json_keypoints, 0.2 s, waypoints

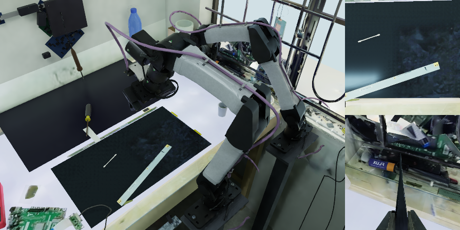R 470 -245 172, 29 -82 -49, -94 -35 2, 9. L 272 262 295, 45 1 -89, -1 -100 -1, 90. Camera -308 659 870, 56 -49 -67, -66 -75 0
{"right": {"points": [434.9, -146.7, 230.4, 483.8, -240.3, 171.7, 456.5, -250.4, 172.3]}, "left": {"points": [217.2, 261.1, 402.1, 271.1, 207.0, 294.5, 272.0, 316.5, 295.6]}}

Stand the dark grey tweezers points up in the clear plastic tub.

{"right": {"points": [451.5, -155.8, 194.4, 491.3, -257.5, 143.7, 472.1, -263.0, 143.6]}}
